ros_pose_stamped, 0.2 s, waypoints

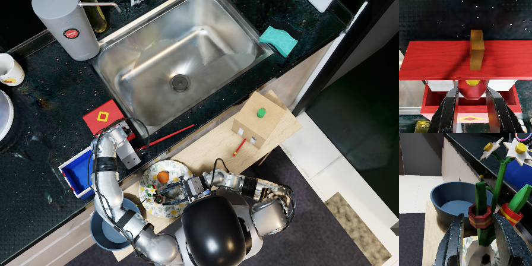R 156 107 27, -3 100 4, 99 3 16, 30. L 407 198 36, 43 14 -89, -28 96 2, 27. Camera 4 45 1070, 29 -10 -95, -33 -95 0
right_pose: {position: {x: 0.1560, y: 0.1066, z: 0.0267}, orientation: {x: -0.439, y: -0.534, z: -0.543, w: 0.477}}
right_gripper: {position: 0.0300}
left_pose: {position: {x: 0.4069, y: 0.1983, z: 0.0364}, orientation: {x: -0.135, y: 0.963, z: 0.041, w: 0.228}}
left_gripper: {position: 0.0268}

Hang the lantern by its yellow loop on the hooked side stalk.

right_pose: {position: {x: 0.1604, y: 0.0838, z: 0.0392}, orientation: {x: -0.433, y: -0.531, z: -0.549, w: 0.478}}
right_gripper: {position: 0.0293}
left_pose: {position: {x: 0.4077, y: 0.1993, z: 0.0534}, orientation: {x: -0.137, y: 0.963, z: 0.039, w: 0.230}}
left_gripper: {position: 0.0000}
